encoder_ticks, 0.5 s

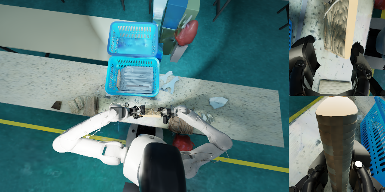R joints 22 -37 -39 -109 -57 -22 -42, 316 -11 152, -18 97 -16, 83 24 51, 22. L joints 118 18 -140 -132 -18 -26 -46, 295 106 230, 12 -65 -75, -98 -18 0, 54. Camera 299 81 1013, 17 3 -98, 15 -99 0
2293,1622,1607,811,1395,1803,1570,22,3385,2251,458,543,1846,1752,1530,54

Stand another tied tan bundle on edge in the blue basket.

2291,1628,1612,810,1565,1681,1645,0,3406,2285,453,549,1857,1767,1572,54
